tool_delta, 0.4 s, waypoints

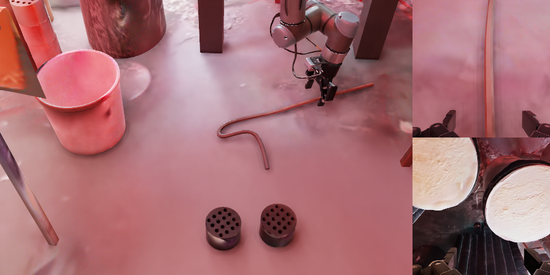R 709 46 1810, 5 89 46, -99 0 11, 88. L 354 1168 1164, -20 98 -7, -33 0 94, 88. Camera 1205, -2 76 64, 100 2 0

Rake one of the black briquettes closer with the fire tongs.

L498504523501499499500
